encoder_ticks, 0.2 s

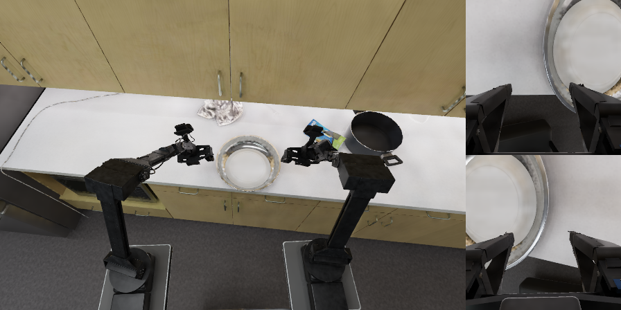R joints -8 22 31 51 28 -48, 412 -279 151, 35 31 -88, -3 -94 -34, 65. L joints -18 27 18 -34 25 8, 434 86 152, 28 -36 -89, -3 -93 37, 65. Camera -95 -22 1078, 51 -1 -86, -5 -100 -1
1959,2297,2406,2633,2361,1499,65,1838,2356,2253,1659,2330,2143,65

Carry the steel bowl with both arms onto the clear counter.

1951,2309,2392,2645,2374,1487,65,1826,2370,2229,1661,2342,2136,65
